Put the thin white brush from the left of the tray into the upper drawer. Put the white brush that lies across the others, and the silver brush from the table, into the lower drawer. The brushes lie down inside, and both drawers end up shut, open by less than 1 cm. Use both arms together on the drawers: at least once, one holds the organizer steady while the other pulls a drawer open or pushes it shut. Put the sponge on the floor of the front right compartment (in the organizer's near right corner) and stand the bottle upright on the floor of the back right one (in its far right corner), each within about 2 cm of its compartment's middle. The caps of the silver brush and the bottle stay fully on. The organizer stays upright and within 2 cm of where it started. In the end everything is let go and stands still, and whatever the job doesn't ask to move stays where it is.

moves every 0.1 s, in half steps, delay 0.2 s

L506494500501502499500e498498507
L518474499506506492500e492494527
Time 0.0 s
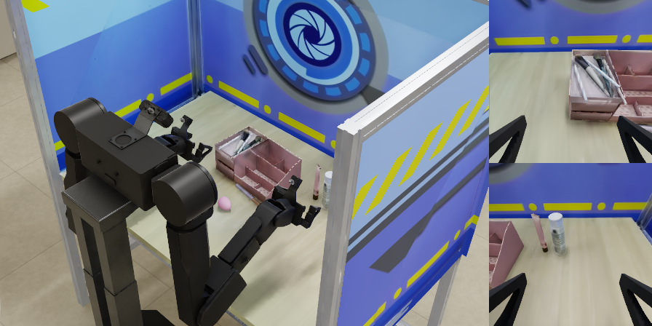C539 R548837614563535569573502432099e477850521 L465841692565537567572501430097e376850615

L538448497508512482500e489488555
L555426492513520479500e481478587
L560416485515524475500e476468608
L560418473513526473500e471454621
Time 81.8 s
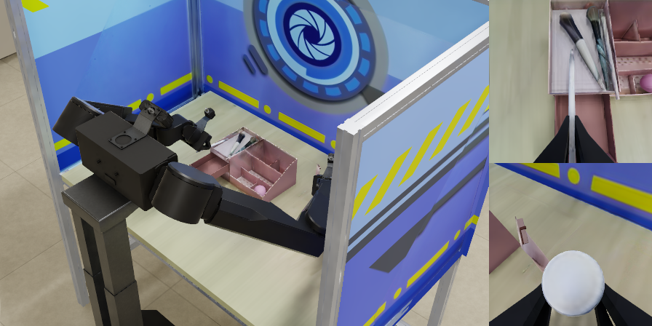C539 R570858657514558580599500483038e548798549 L470846689548579540564500423005e375800684

R509440492 L452496452500522503495
R512420489 L460494455499522501495
R507428496506500500500 L467498465499516501495
R506422500508500500500 L475500482500508503495
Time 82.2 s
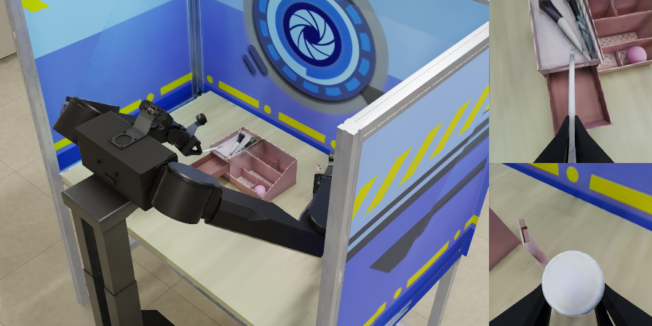C539 R571853655514561578599499483038e549796547 L463846680552580530551499414005e367797683

R494420500506498503500 L486502485500506503495e494484506
R499404499506498500500 L485504484500506506495
R504422502507498499500 L486498491501506504495
R500424503507498499500 L496494501501504501495
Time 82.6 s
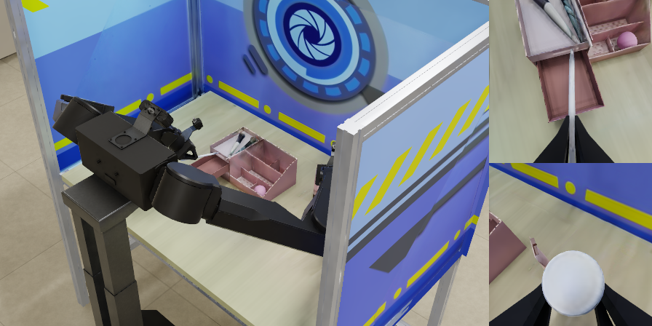C539 R573841654514561578598499483038e551791543 L460849676551582527547499412005e364796683

R496426498 L494504506500502506495
R496422498506498500500 L494508506
R496416507508502500500 L498502507
R487426510507504502500 L496500507
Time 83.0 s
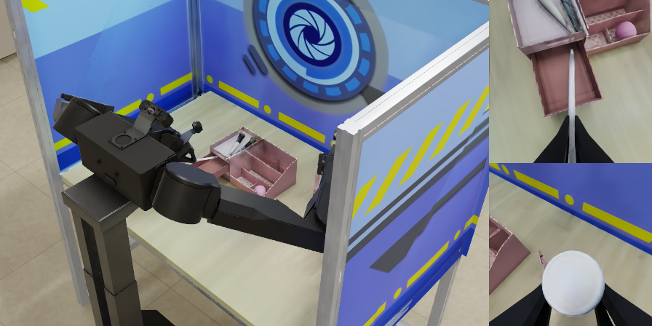C539 R573830654514560579599499483038e553787541 L459849676550583525546499411005e365795683

R467436520504506502500e506480506 L496498507
R458440529506508500500e502486517 L496498507
R436456546504510499500 L497498506
R416482557504512502500 L497498506
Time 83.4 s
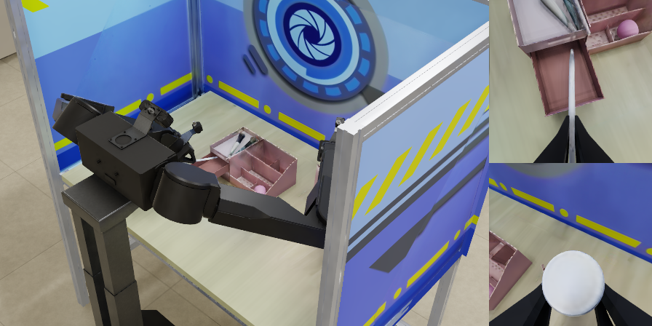C539 R574821655521559578597499474038e553785542 L459849676550583525546499411005e365795683

R418490553 L500498506
R418494547503500500500 L500498506
R438500539500514500500 L498498504
R422502552501514501500
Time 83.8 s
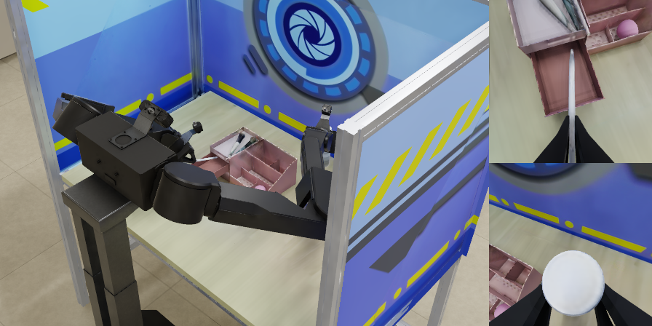C539 R564816663529558576593500464038e552786551 L459849676550583525546499411005e365795684

R399498565503508503500
R402498562503510503500
R418498556501514501500
R444500537501506501500
